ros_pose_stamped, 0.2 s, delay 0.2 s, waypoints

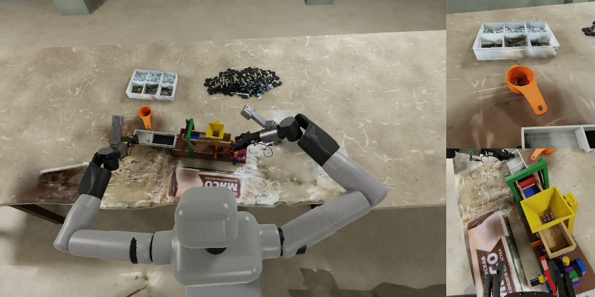R 419 -91 196, 17 74 -65, 85 -45 -29, 63. L 570 397 52, 78 -13 -61, -18 -98 -1, 3. Camera -122 -22 1145, 48 -1 -88, -5 -100 -1
right_pose: {position: {x: 0.4185, y: -0.0908, z: 0.1965}, orientation: {x: -0.807, y: -0.417, z: -0.269, w: 0.321}}
right_gripper: {position: 0.0633}
left_pose: {position: {x: 0.5700, y: 0.3968, z: 0.0516}, orientation: {x: 0.894, y: -0.082, z: 0.439, w: 0.032}}
left_gripper: {position: 0.0029}

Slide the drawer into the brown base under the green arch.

right_pose: {position: {x: 0.4181, y: -0.0908, z: 0.1955}, orientation: {x: -0.808, y: -0.416, z: -0.269, w: 0.320}}
right_gripper: {position: 0.0636}
left_pose: {position: {x: 0.5689, y: 0.3908, z: 0.0444}, orientation: {x: 0.895, y: -0.079, z: 0.438, w: 0.027}}
left_gripper: {position: 0.0005}
